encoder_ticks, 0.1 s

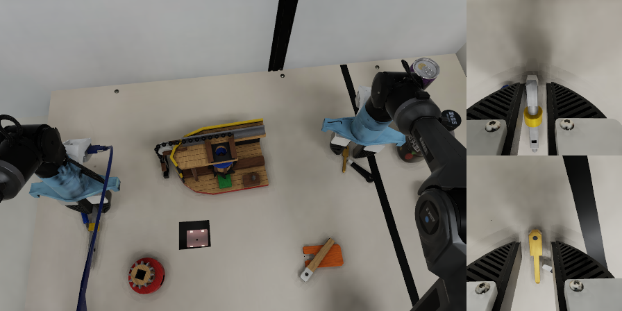R joints -8 117 -85 1 63 11, 391 -336 20, 0 0 -100, -33 -94 0, 29. L joints -9 111 -75 -2 69 -4, 320 237 26, -16 -2 -99, -5 -100 2, 20. Camera 121 -39 710, 38 -4 -92, -11 -99 0
1953,3384,1079,2057,2762,2173,29,1949,3306,1193,2029,2832,2005,20

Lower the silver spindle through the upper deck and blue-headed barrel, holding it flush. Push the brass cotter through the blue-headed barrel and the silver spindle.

1953,3387,1094,2057,2738,2171,28,1947,3309,1200,2039,2819,1997,19
